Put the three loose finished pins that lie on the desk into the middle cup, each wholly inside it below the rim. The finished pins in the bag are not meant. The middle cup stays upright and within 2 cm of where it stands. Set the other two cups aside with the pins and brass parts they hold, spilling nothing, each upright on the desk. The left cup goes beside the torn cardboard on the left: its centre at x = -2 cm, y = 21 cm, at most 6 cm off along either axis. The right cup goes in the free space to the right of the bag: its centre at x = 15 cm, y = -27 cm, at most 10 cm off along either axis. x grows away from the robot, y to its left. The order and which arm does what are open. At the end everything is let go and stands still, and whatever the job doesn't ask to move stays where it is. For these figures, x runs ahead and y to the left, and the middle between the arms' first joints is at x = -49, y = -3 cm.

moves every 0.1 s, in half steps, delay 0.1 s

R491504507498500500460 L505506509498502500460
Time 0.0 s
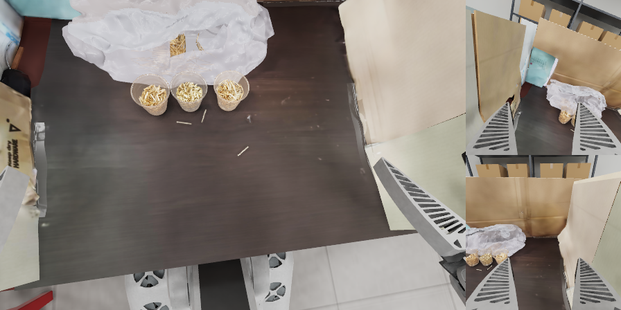C572 R570573275486538591599500515119e573530113 L445571260489535593591467523119e479531100

R484510512498498502460 L510512519498504502460
R466518530496496503460 L521526543494508503460e432562528
R448530542493494505460 L531542558491512505460e413586549
R432536558491492505460 L546548581489520507460
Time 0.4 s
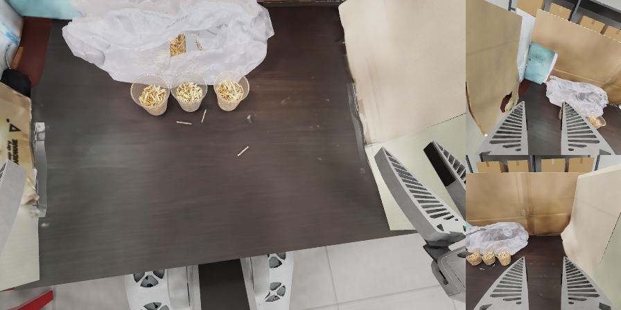C572 R564578279483542589598504518043e573539120 L448577266492540591593470521042e472540107

R425542567489490505482 L551554593489520507482
R420540574491490505500 L551550601489520509500
R420538576491490505500 L546552599489518511500
R422540575489490505500 L544550596489518511500
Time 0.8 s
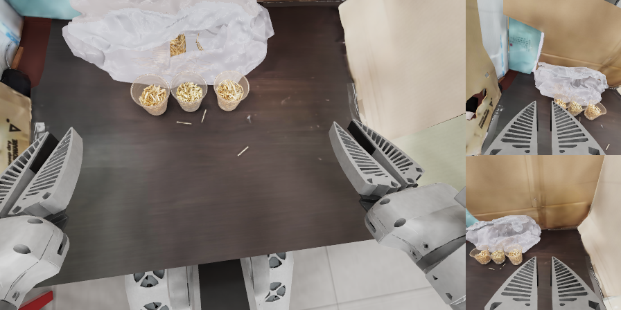C572 R548588291474548584597510524025e572556138 L459590284503549587596475511024e460559127

R422538577489490505500 L540552594489518511500
R422538573491490505500 L532542581491514509500
R422536571491490505500 L524532568493510507500
R434530558491492505500 L514520546495506505500
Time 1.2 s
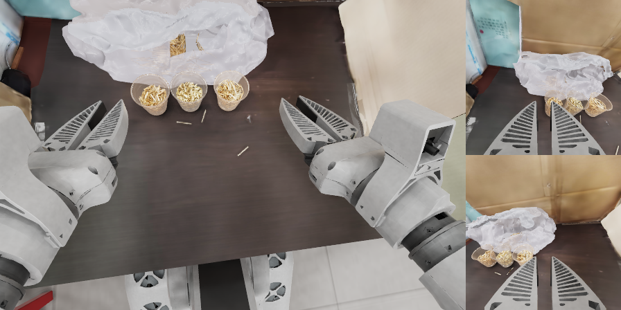C572 R533598305467554577594514530025e567566158 L467600299509555583598481502024e453568148

R444522547494492503500 L506512531498504504500e477504539
R462514531496494503500 L502506514e480500518
R473508519 L503502506
R487504508 L504498502
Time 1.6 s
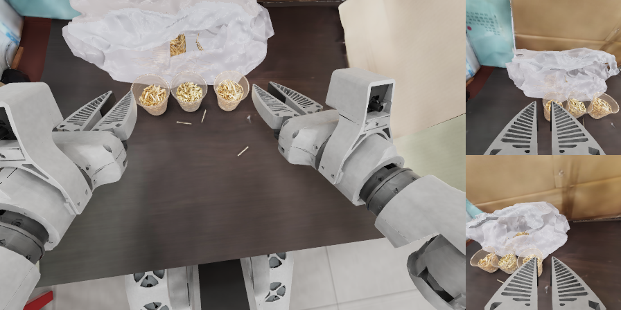C572 R525602311464556574593517532025e564569169 L468602302509557582598483501024e450569154

R492500503 L504498502
R496496501 L504498502
R496496501 L504498502
R496498501
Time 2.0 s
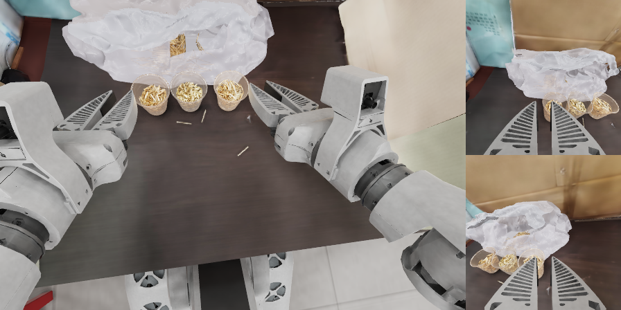C572 R524602312463556574593517533025e563569170 L468601302509557582598483501024e450569154

R498498502
hold
hold
R497504506 L501504506
R492510513 L502510514
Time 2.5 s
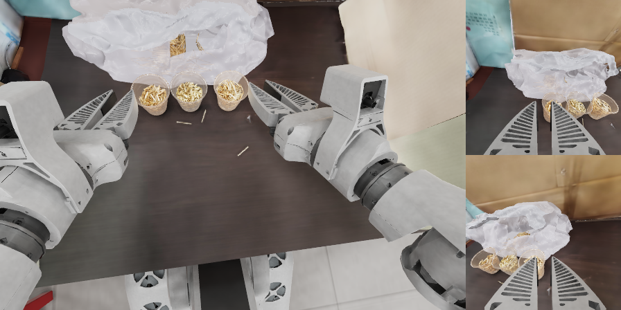C572 R524602312463556574593518533025e563569171 L468602303510557582598482501024e450569155

R487522523 L501522526
R484528530 L499528536
R491518521 L497518524
R493514519 L497514522
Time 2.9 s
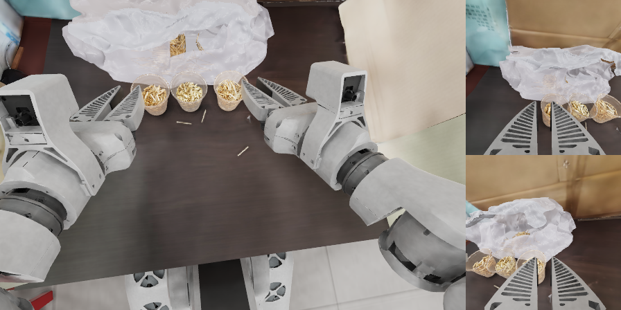C572 R521606316463556574593518533025e562569174 L469606308510557582598482501024e450569158

R493518521 L499518524
R494516517 L498516518
R496510512 L496510512
R499508510 L497508510
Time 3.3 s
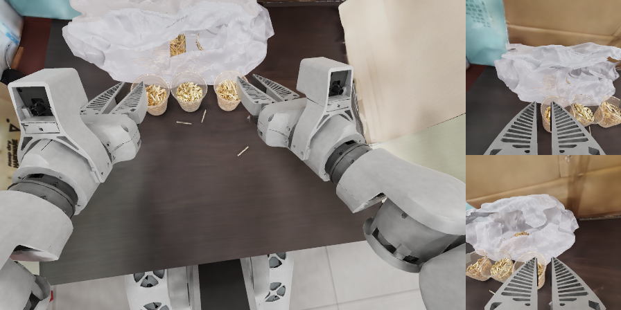C572 R520609319463556574593518533025e561569176 L470609311510557582598482501024e449570161

R499504508500500498476 L495504507500500502476
R501502504500500498476 L496502503500500502476e490498503
R502502500500500500494 L496502499500500502494
R502502500
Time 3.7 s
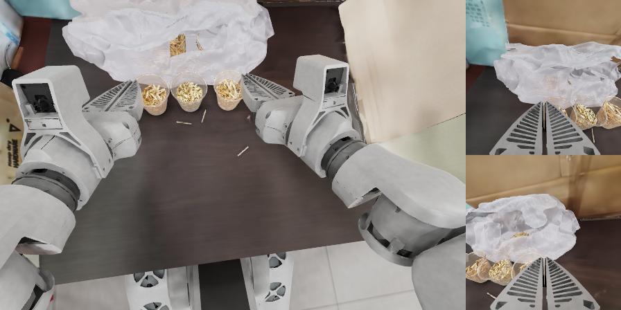C572 R519609320463556574593518533003e561569177 L469609312510557582598482501003e449570162

R502502500
hold
R504498499 L496498498
R506494499 L494494497
R514484498 L491482495
R517476496 L487470494
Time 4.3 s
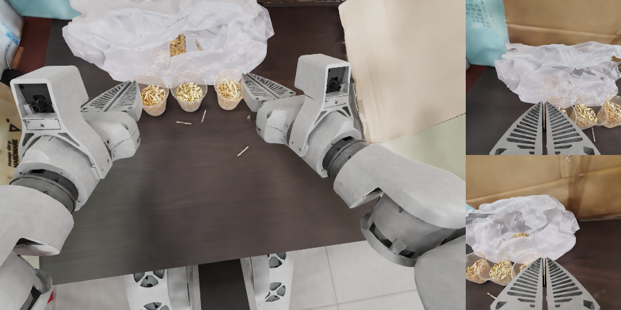C572 R520608320463556574593518533003e561569177 L468609312509557582599483501003e448570162

R510482497 L490476497
R502492498 L496488501
L500494502
L500494502
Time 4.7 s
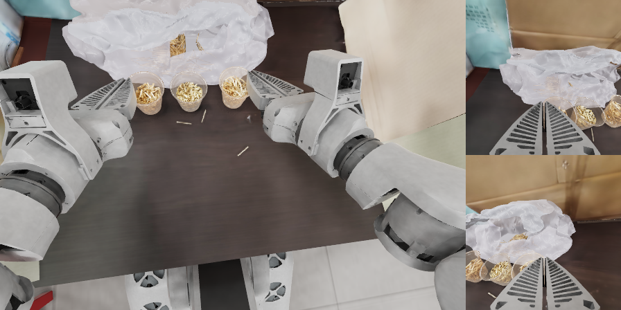C572 R522606320463556574593517533003e562570177 L467606311509557582599483501003e448569162

L498496500
L498496502
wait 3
R512498502498502500498 L493496493500498500497
R522496503498506500498 L486496486500496500497
R547492510500512500498 L466500465500490500497
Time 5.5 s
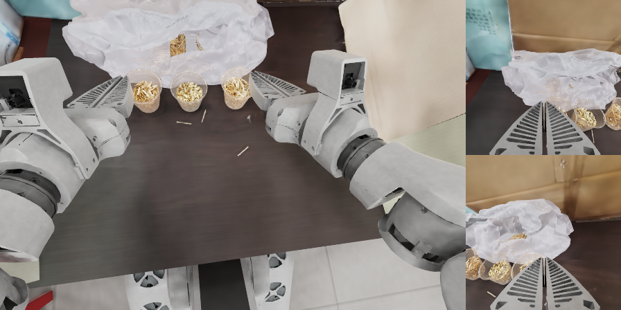C572 R524605320464557574593518531003e561570177 L466604311508556582599483502003e448569159

R571494513500518500498 L452500449500484500497
R590498520500522500498 L438502436500480500497
R597498527500524500498 L427504428498476500497
R598502541500524500498 L423516424498476500497
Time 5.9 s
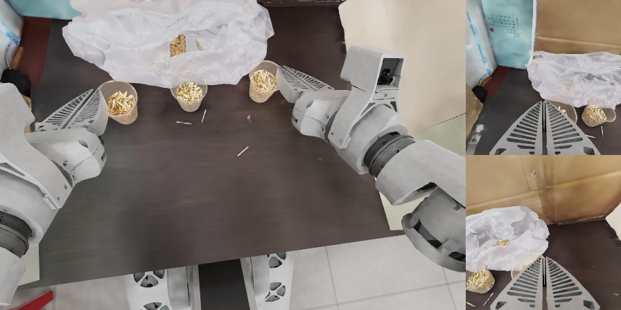C572 R541605324475557579597518518003e560569179 L453603300497556583597483515003e452568149

R590502556500524500498 L425522424498476500497
R584504567502522500498 L451530445498484500497
R581504575502522498498e500498561 L476532471498492500497
R554512553502516498498 L490526487
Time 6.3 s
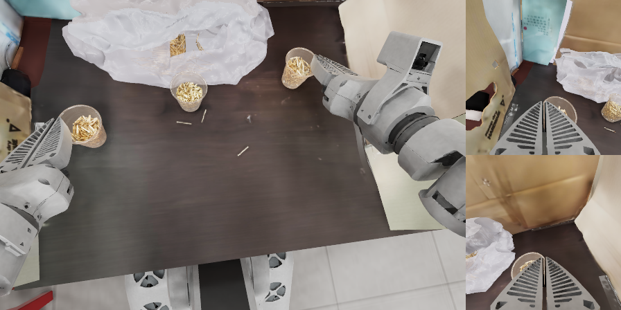C572 R560607337489557582598518501003e558569186 L444607290489556582595482525003e456565138

R526514532502508500498 L493520491
R511516511 L495512495
R503510506 L495508495
R499504504500500500518 L497506496500500502517
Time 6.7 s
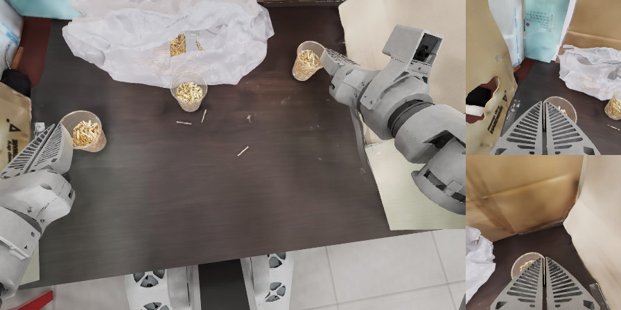C572 R562609339491556582598518499003e559569189 L443609290489556582595482526003e456564137

R500502502500500500518e510502499 L497506496500500502517
R500502500500500500515e510502499 L497508496498500502514
L499508496
L498506498
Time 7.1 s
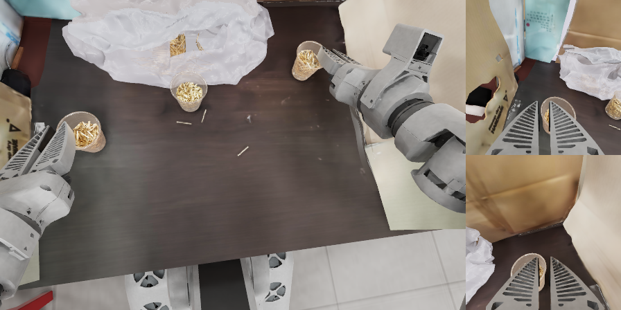C572 R563609340491556582598518499020e560569189 L443609289489556582595482525019e456564137

hold
hold
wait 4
R501490496 L501482494
R501480492 L502466486
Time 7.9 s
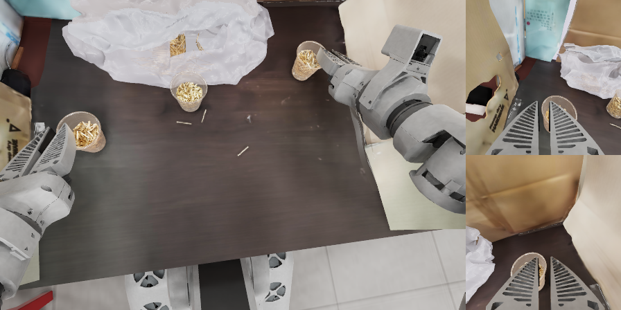C572 R563609340491556582598518499020e560569189 L443609289488557582595483526019e455564136

R501460478 L535460480500510502492
R502446466 L570464477499522504492
R503450460 L599482480498532504500
R505464458 L611498484497538506500
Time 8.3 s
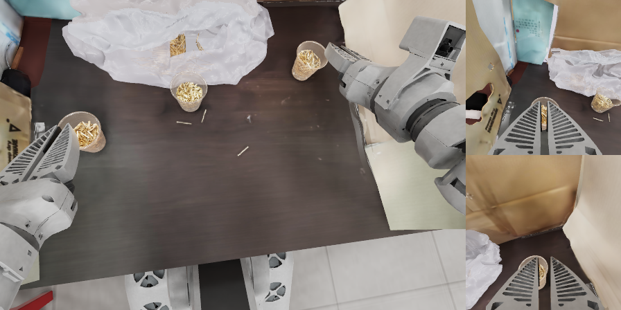C572 R563599334491556582598518499020e560569187 L454601286497556583598486514010e451563135

R506480467e512504481 L615510487497540508500
R505490476e516504488 L608516488497538508500
R509498489 L604528489495538509500
R509500495 L602538491495538509500
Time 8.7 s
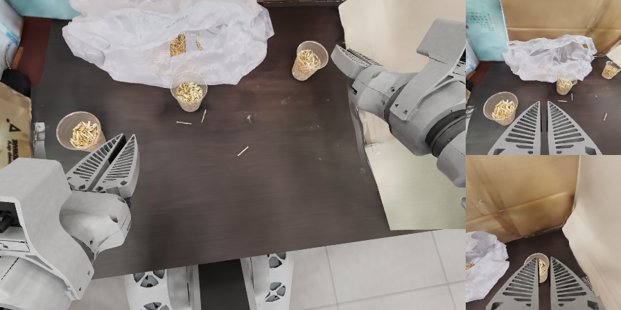C572 R563596330490556582598518499020e561570184 L478605284517558579599490486010e441561138

R506500497 L600540493495538509500
R506500499 L599538495496538512500
R504502499 L597538496496536512500
R504502499 L595538496496536512500
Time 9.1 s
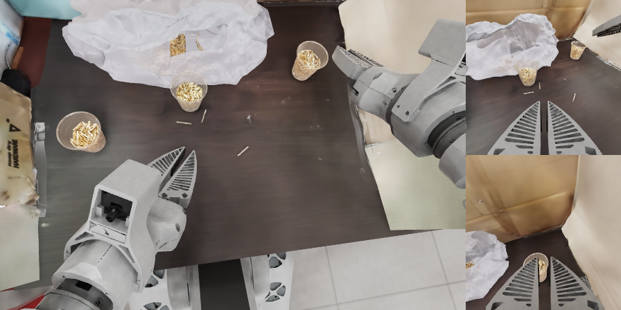C572 R563596329491556582598518499020e561570184 L500613282533563570592495461010e433562150

Re516504500 L579530500499530510500
Re518504500 L562524502501526508500
R506500501 L540516503501516506500
L524508505501510504500
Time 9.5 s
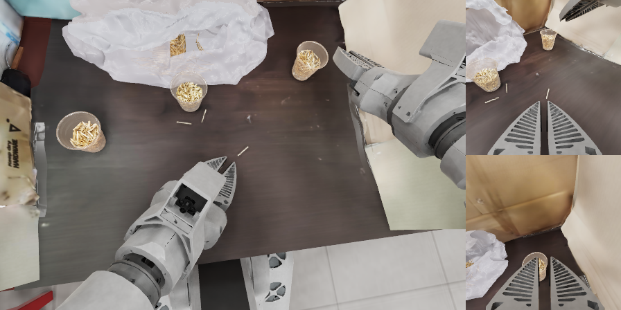C572 R563597329491557582598518499020e563570184 L514619281542565563583500445010e429562161

L512502504
hold
hold
hold
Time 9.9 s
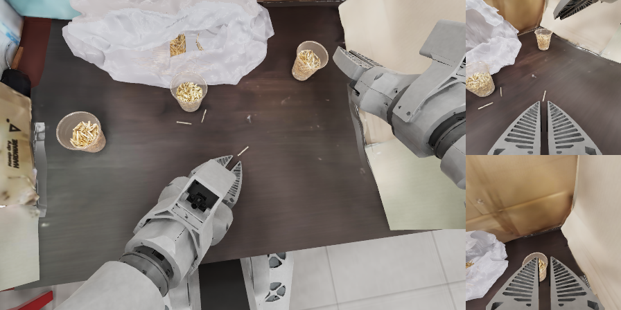C572 R563596329491556582598518499020e563570184 L515619281543565563582501443010e429563164

hold
hold
L503502504
L509504511
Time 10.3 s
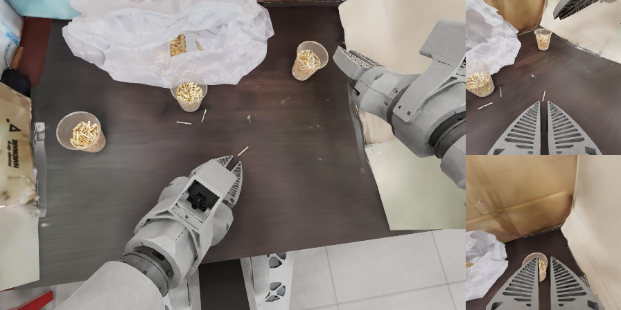C572 R563596329491556582598518499020e563570184 L516619281543565562582501443010e429563165

L517506526498500500500
L522508535496500501500
L518508533
L511506528
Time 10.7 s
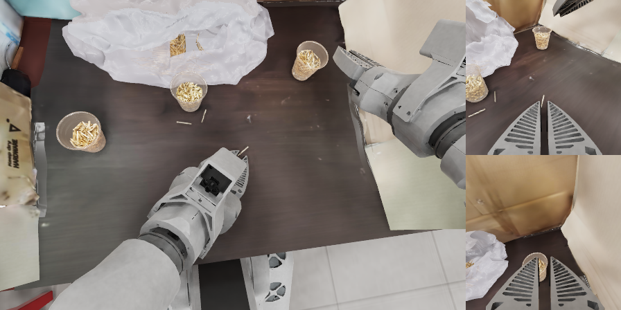C572 R563596329491556582598518499020e563570184 L520622286543567560582500442010e432564170

L504508515
L501504508
L500504502
L500504502
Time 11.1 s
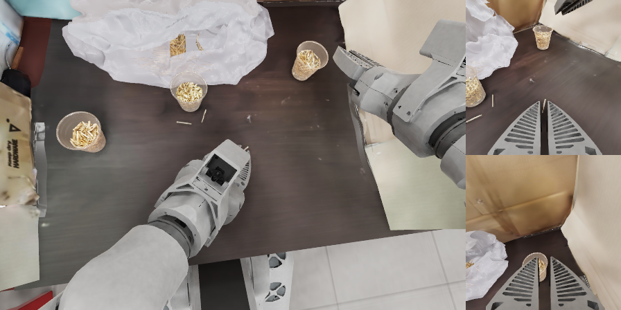C572 R563596329491556582598518499020e563570184 L520622288543567561582500443010e433565172

L500504500500498500490
L500504500500498500490
L501502496
L501502496
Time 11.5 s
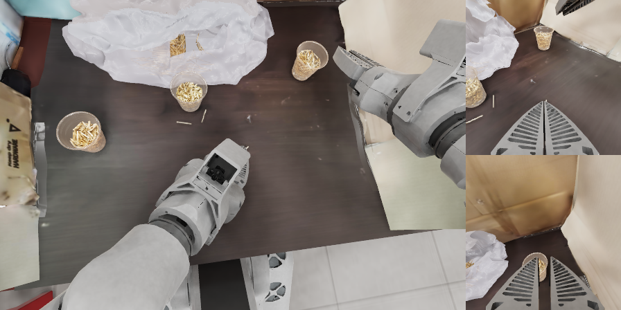C572 R563596329491556582598518499020e563570184 L520623288542567561582500443000e433565172

hold
L500494498
L498486498
L493466505504500497500
L490452513507500495500
L497468506e484492502
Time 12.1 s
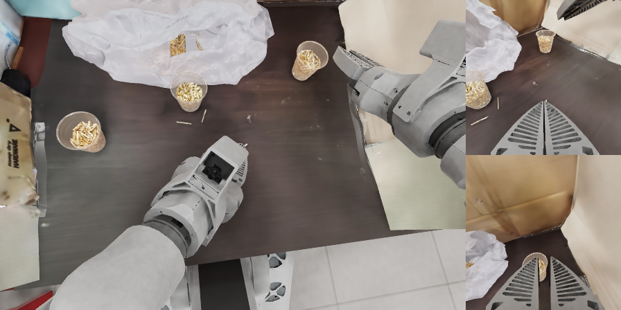C572 R563596329491556582598518499020e563570184 L518617289543565563582501443000e433565172

L502488500e489494505
L500496502
L504496501
L504496501
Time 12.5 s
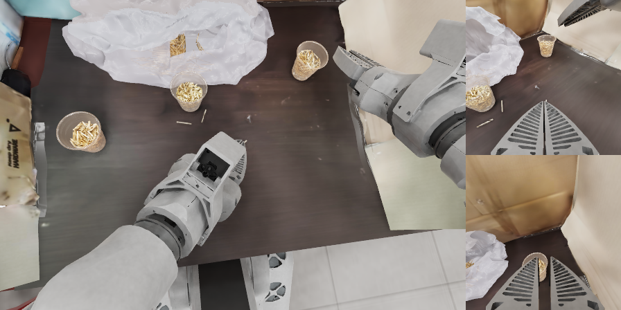C572 R563596329491556582598518499020e563570184 L518617289543565563582500443000e431564172

L504496501
L504496501
hold
hold
hold
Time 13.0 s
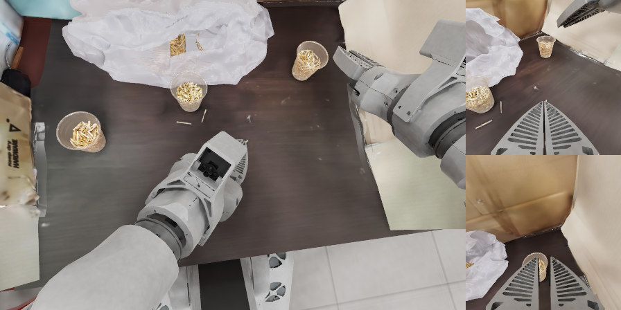C572 R563596329491556582598518499020e563570184 L519616289543564563582500443000e431564172

hold
L491490509502498498500
L482482518502496498500
L459466535506490497500
L446452547509486495500
L439446555509482493500
